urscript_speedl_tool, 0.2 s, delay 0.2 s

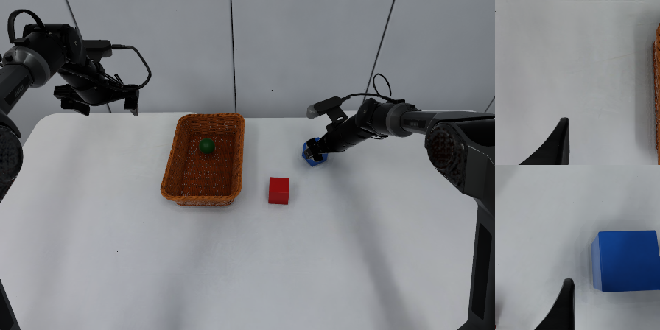R 184 622 614, -27 83 48, 87 0 49, 81. L -300 468 584, -2 91 41, 100 2 1, 99. Camera 690, -1 75 67, 100 1 0

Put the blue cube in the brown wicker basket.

speedl(in_tool([0.000, 0.000, 0.000, 0.00, 0.00, 0.00]), a=5) # right
rq_move(45) # right
speedl(in_tool([-0.001, 0.002, 0.001, 0.00, 0.00, 0.00]), a=5) # left
rq_move(0) # left
